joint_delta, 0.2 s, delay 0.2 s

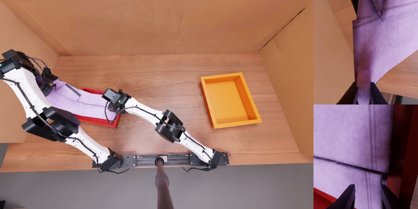R joints 59 153 137 -46 -10 73, 304 290 41, 10 48 -87, -20 -85 -49, 25. L joints 38 129 136 -82 -27 63, 330 606 221, -10 49 -87, -39 -82 -41, 12. Camera 63 32 796, 33 -1 -94, -2 -100 0

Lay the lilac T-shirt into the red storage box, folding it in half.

R498489496503498503501 L499500505500497499488
